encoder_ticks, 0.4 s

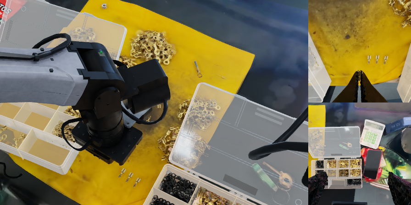R joints -14 78 99 -83 -7 -13, 281 -276 306, 47 1 -88, 1 -100 0, 94. L joints -33 98 66 -59 0 -32, 243 72 57, -2 1 -100, -2 -100 -1, 6. Camera 18 -161 739, 45 28 -85, 52 -86 -1
1891,2933,3172,1100,1972,1899,94,1670,3164,2795,1380,2051,1680,6

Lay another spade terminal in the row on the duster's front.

1891,2933,3172,1100,1972,1899,94,1665,3180,2744,1457,2047,1667,3
